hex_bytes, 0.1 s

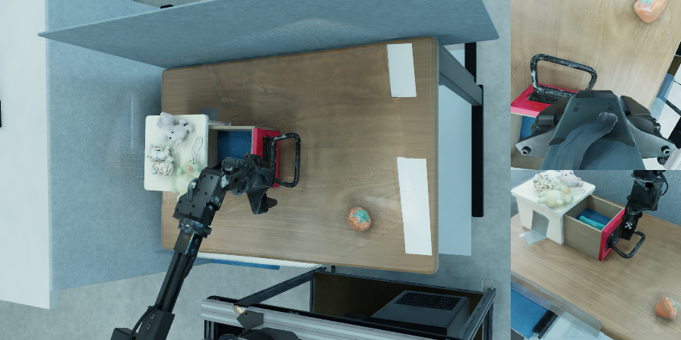R -437 793 -28, -3 100 -9, 24 -8 -97, 51. Camera 913, -50 87 0, 87 50 0

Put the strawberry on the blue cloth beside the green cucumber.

8A087D85B816812776000
